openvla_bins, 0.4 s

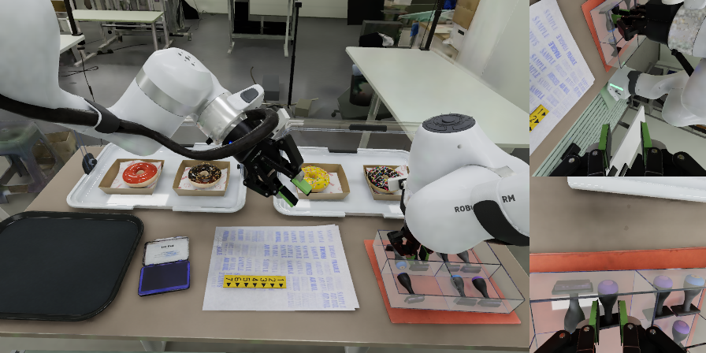R 335 178 667, 18 76 63, 98 -16 -9, 24. L 61 31 552, 71 71 -4, 55 -58 -60, 38. Camera 573, 3 -78 -63

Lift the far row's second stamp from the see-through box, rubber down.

128 128 128 128 127 127 0 128 128 128 128 128 128 111
